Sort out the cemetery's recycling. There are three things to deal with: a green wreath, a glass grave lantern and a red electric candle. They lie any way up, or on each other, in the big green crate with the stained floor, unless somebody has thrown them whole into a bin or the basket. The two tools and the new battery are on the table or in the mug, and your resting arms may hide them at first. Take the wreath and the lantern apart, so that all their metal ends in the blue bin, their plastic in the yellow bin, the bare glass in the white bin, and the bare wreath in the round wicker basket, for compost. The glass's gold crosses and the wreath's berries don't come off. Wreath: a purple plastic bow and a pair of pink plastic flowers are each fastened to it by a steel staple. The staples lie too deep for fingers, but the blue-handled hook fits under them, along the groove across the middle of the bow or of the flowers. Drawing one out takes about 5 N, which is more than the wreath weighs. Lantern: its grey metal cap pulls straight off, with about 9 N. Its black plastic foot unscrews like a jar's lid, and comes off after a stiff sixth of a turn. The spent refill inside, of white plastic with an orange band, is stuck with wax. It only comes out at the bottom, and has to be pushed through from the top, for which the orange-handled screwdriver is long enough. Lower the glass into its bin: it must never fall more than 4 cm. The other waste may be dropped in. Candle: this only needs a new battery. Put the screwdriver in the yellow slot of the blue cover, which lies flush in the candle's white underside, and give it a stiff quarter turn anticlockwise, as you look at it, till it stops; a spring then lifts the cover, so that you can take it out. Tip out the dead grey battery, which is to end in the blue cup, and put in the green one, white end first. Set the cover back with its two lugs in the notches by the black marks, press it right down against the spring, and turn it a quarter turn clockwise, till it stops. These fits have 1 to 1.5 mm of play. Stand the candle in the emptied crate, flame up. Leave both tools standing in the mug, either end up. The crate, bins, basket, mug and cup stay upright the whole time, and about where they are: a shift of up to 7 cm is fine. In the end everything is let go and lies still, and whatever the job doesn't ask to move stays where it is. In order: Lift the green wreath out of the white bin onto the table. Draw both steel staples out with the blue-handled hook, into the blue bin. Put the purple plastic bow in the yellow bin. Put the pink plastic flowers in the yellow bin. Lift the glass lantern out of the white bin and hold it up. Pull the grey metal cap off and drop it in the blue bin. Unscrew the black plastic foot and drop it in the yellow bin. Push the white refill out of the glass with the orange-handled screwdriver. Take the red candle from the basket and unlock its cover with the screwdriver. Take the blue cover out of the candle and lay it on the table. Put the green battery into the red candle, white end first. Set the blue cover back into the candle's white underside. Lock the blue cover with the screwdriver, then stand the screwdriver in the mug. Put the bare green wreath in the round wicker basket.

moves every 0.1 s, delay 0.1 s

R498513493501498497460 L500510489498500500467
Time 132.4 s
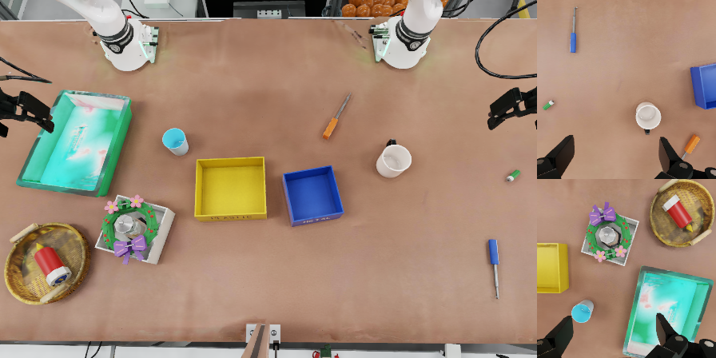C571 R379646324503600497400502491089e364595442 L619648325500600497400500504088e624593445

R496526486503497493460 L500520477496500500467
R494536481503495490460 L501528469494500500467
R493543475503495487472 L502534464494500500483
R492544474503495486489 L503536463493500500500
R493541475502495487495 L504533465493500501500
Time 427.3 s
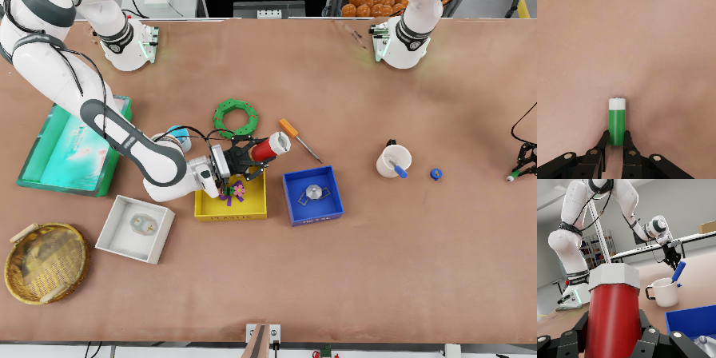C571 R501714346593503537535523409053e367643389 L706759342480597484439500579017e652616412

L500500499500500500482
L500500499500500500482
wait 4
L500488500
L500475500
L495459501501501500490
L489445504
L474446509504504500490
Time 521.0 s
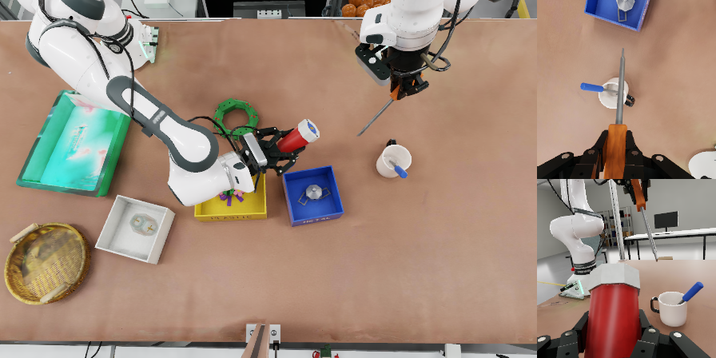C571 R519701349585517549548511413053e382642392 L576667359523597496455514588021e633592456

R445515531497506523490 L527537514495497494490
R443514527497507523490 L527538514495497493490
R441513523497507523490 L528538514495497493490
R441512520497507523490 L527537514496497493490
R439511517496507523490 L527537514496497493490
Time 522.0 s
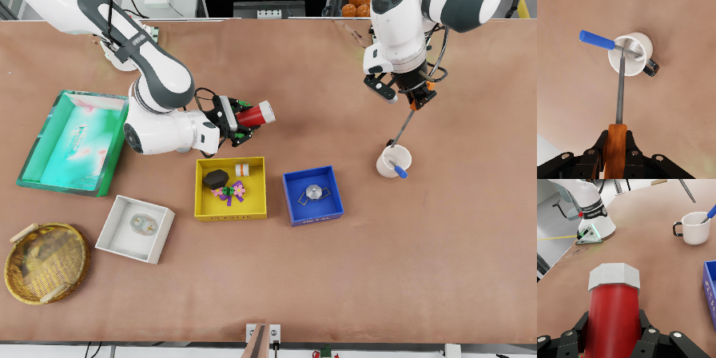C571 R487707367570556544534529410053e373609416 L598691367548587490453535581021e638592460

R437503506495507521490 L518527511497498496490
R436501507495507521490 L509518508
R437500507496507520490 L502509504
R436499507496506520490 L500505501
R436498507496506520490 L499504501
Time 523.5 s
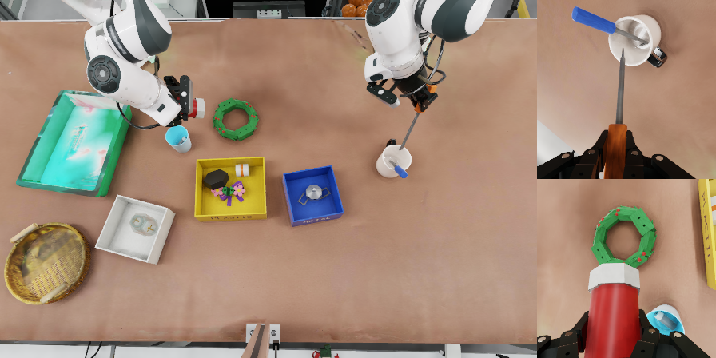C571 R433713379515593535499535406053e372594449 L604698369554584489453541578021e638592460

R441493508495506517490 L500504502
R441492509495505518490 L500504502
R443492510495505517490 L500504502
R443492510495505517490 L500504502
R442492510495505517490 L500502502
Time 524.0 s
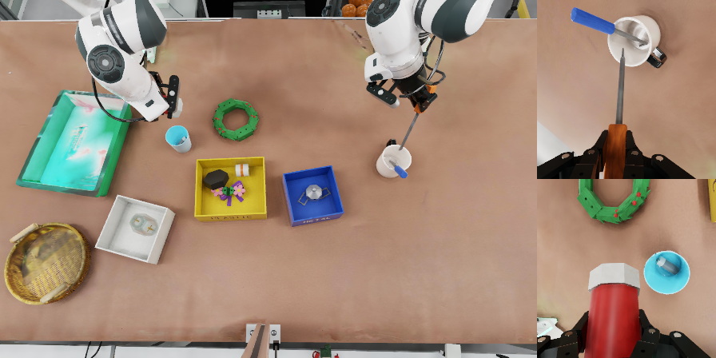C571 R415713383494594533487532406053e372593456 L604699369553584489453540579021e638592460

R444493509496505517490
R444494508496504517490
R444495507496504517490
R446496507496504517490
R445497505496504517490
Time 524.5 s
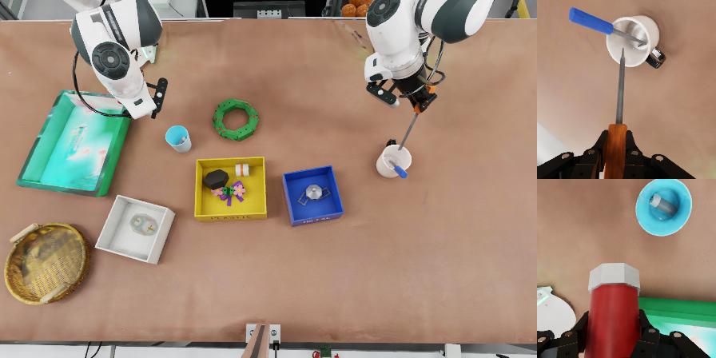C571 R396713385473591531477526406053e373593460 L604699370553584489453540579021e638592460

R445498504496504517490
R446498503496504516490
R446500502497504516490
R446501500497504516490
R448503499498504516490
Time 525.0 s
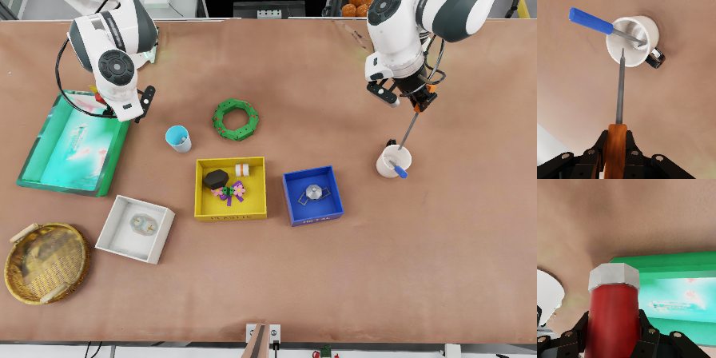C571 R378715386454584530469516406053e373593459 L604699370553584488453540579021e638592461

R449506497498504516490
R450509496499504515490
R453511496500504514490
R454516496500504514490
R455520497501504514490
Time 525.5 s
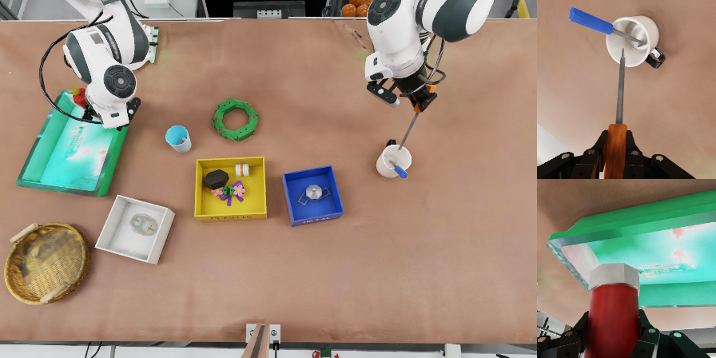C571 R359716384437572528464505407053e372593453 L604699370553584488453540579021e638592461

R466517499501504510490
R473523500501504507490
R477526499501503506490
R482531499501502504490
R488535500501503502490
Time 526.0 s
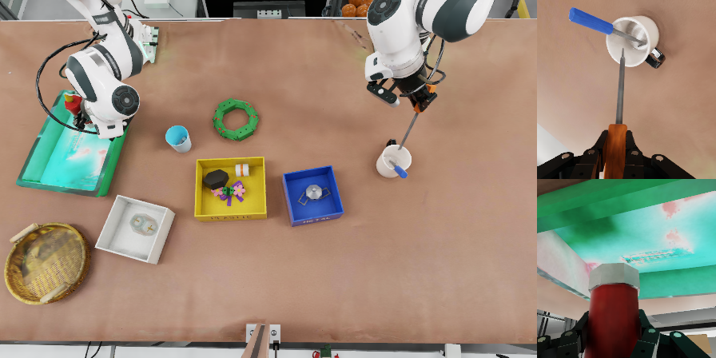C571 R348724382428563529462499407053e367596441 L604699370553584488453540579021e638592461

R492531500502503500490
R494528499501503499490
R495524498e496509479
R495521498e499507484
R495515499
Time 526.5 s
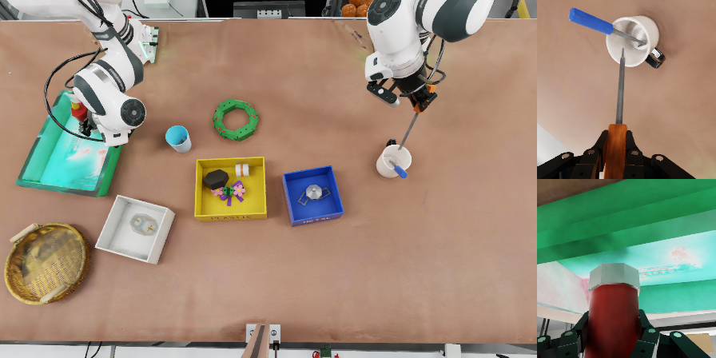C571 R347735383428562531461499408053e363600430 L604699370553584488453540579021e638592461

R496512499
R496510500
R496510500
R495509500
R495510500
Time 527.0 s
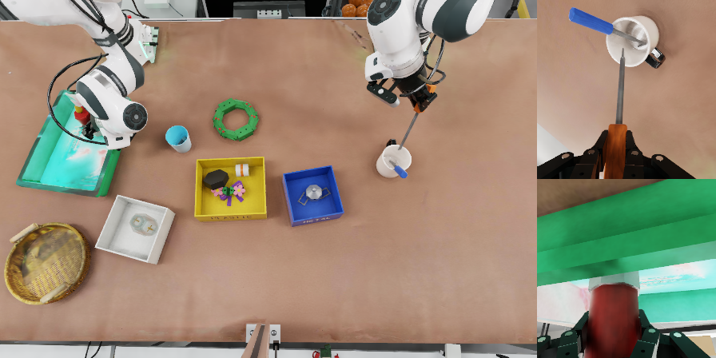C571 R347739383428562531460499408053e363601426 L604699370553584488453540579021e638592461

R495510500
R495509500
R495507500
R495505500
R495503500
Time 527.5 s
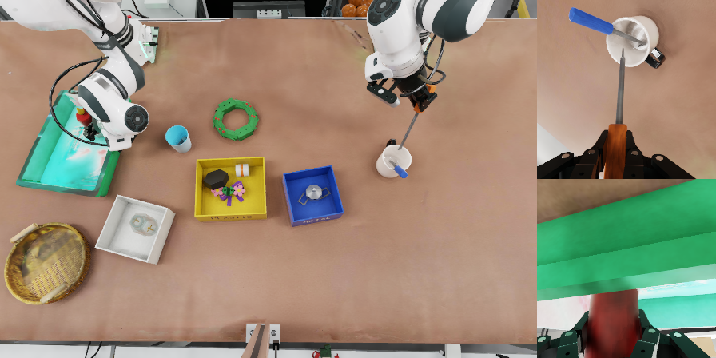C571 R347741382428562531460499408053e362603424 L604699370553584488453540579021e638592461

R495502500
R496501500
R498500501
hold
hold
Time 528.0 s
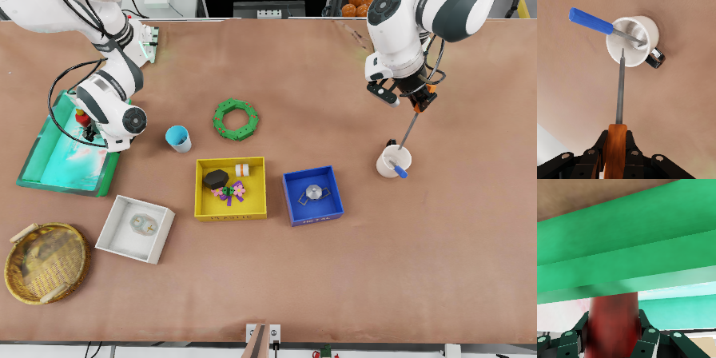C571 R346742382428562531459499409053e363603424 L604699370553584488453540579021e638592461

hold
hold
hold
R500499501501500499525 L499509498
R500499501501500499525 L497518497
R508492497501500499525 L497527496
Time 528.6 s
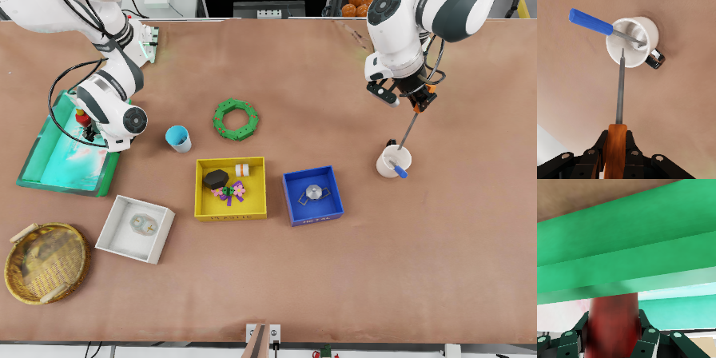C571 R346742382428562531460499409055e363603424 L603700370552585488453540579021e638592460

R516485494501500499520 L497533495
R527476491501500499505 L499533494
R535469491 L499532494
R535469494 L500525494
R538470498500503497500 L500523494
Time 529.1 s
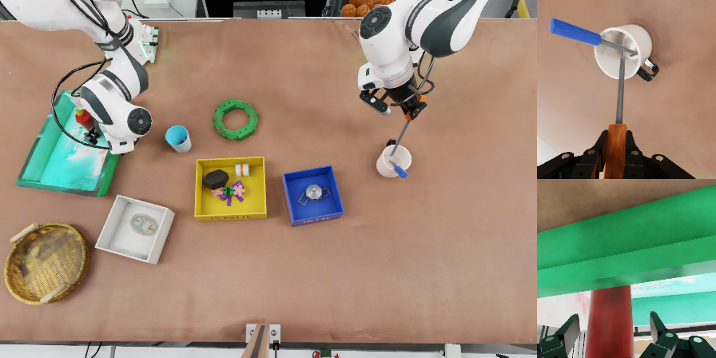C571 R352738378428562530461498408078e364603424 L601710369552585488453540579021e632592457

R541472501498505495500 L500523494
R537476504498505494500 L500521495
R540478506497506493486 L501521495
R543480510496507492486 L501521495
R543482511495508491486 L501519495
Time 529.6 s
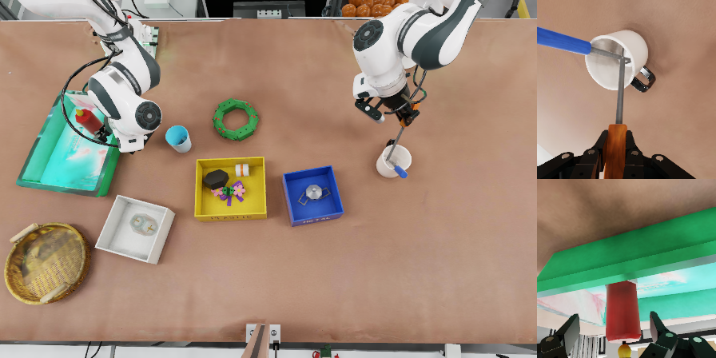C571 R366731376433568530457497410071e368601428 L600717368552584488454540579021e626592453

R546484511494509491500 L501518496
R549487511492510490500 L502517496
R548490510491510490500 L502515496
R549492510491510490500 L502513496
R550493510491511490500 L502512496
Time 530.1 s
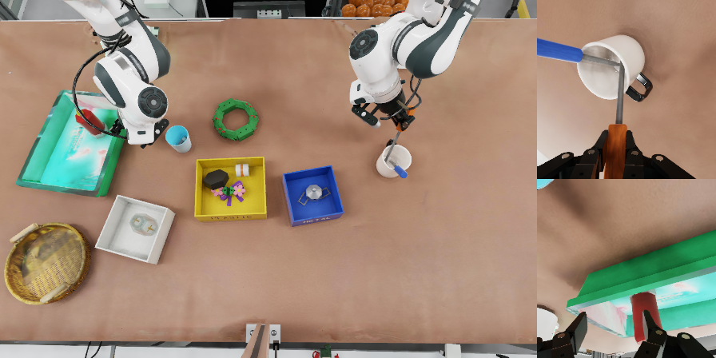C571 R383727377444577530449495414064e370598434 L599722367552584488454540579021e622592450

R548495510491511490500 L503510496
R549495510491511490500 L503510496
R550496510491511489500 L503510496
R547496510491511490500 L503510497
R548496510491511490500 L503508497
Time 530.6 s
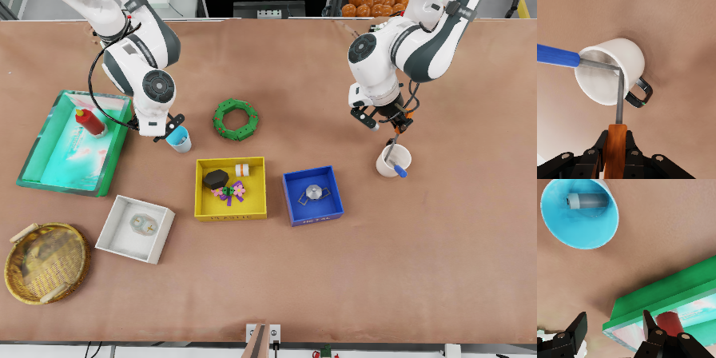C571 R400726379457586526439494421064e372597439 L599725366552584487454540579021e620592449

R548497511491511490500 L503506497
R546498511492511490500 L503505498
R546499512492511490500 L503504498
R546500512491511490500 L503503498
R543501512491511491500 L503503498
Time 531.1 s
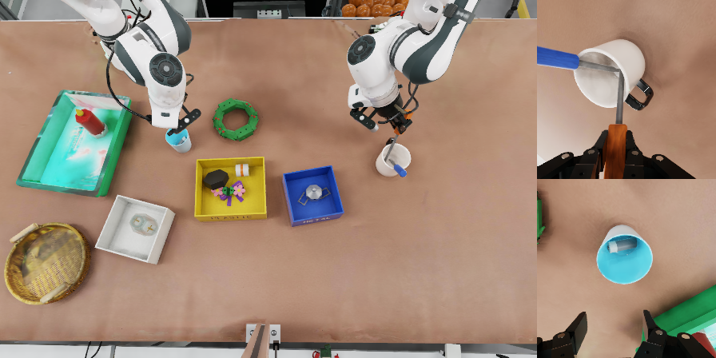C571 R419726380471593521431494428064e374596442 L599726366552584487454540579021e619593448

R543503513491511491500 L503503498
R544505513491511490500 L503503498
R541506513492511490500 L503503497
R541510513492511491500 L503503498
R541513512493511491500 L501502498
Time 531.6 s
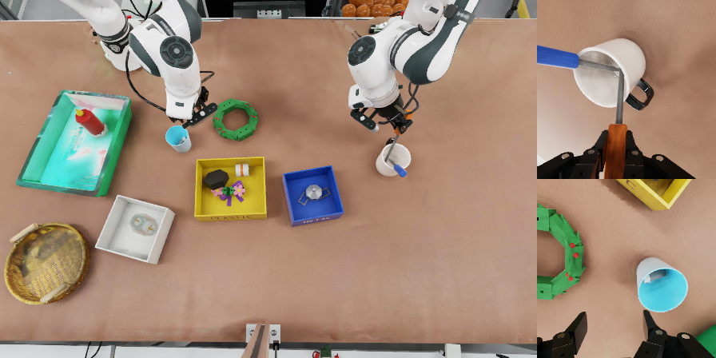C571 R436728381484598512423495436064e376596443 L600726366552584488454540579021e619593448

R540515512493511491500 L500501498
R537520511495510491500 L500501498
R532523510496508492500 L500501498
R526523507498507494500 L500501498
R520521506498506496500 L500500498
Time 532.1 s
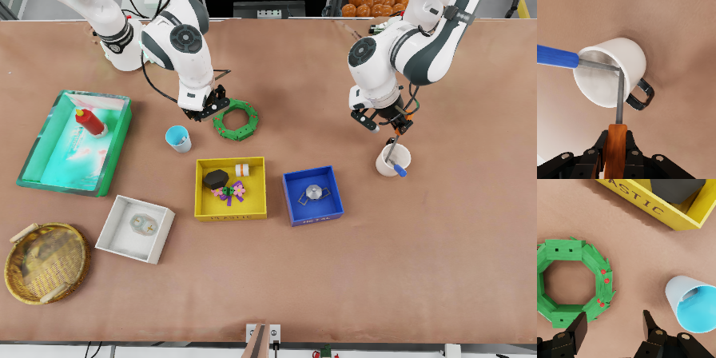C571 R449732384495600504417498444064e377597442 L600727366553584488453540579021e618593448

R514520504499504497500
R509519503500503498500
R505518502500503499500 L499500498
R502517501500503499500 L499500498
R502516502 L499500498
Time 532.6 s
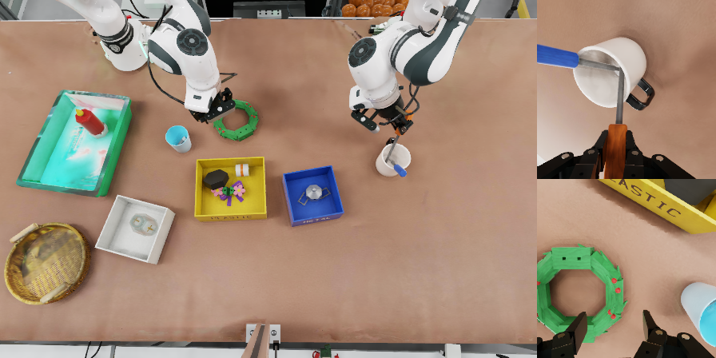C571 R453738385498600502416499446064e378599437 L600727366553584488453540579021e618593448

R502515502 L499500498
R502514502 L499500498
R502511503 L499499498
R502509502 L498499499
R502506502
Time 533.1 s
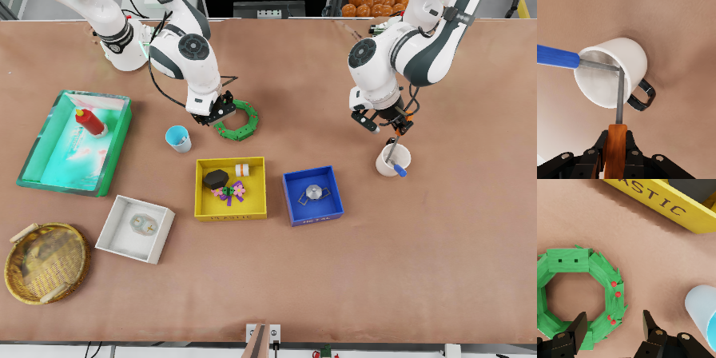C571 R454741385498600502415500447064e378600433 L600727366553584488453541579021e618593448

R501505502
R501504501
R501504501
R501504501
R501504501
R501504501
R501504502
R500504502
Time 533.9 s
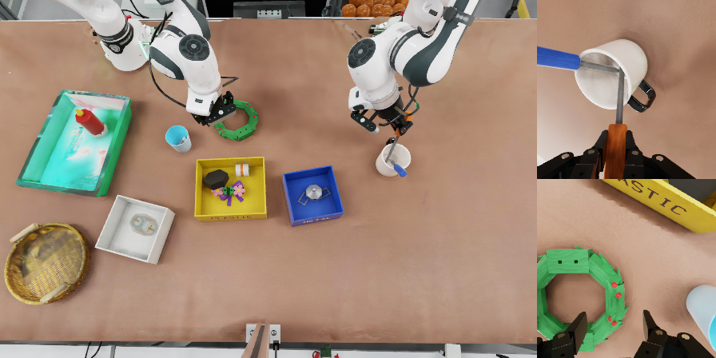C571 R454741385498600502415500448064e378600433 L600727365553584488453541579021e618593448

R500503502
hold
hold
hold
hold
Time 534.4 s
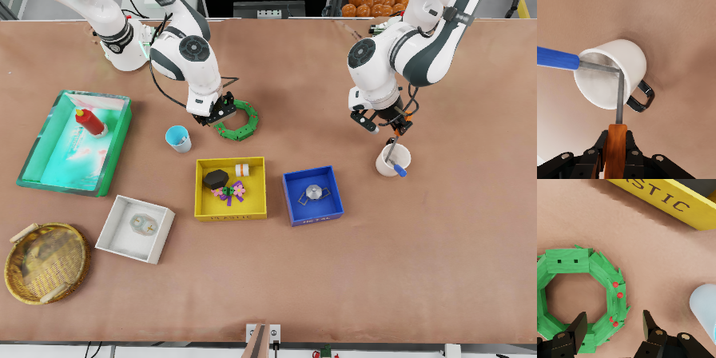C571 R454743385499600503414500448064e379601432 L599727366552584488453540578021e618593448

R500502500
R500505500498501500500
R500506500
R500508502
R501509502499501500500
R501508501498501500500
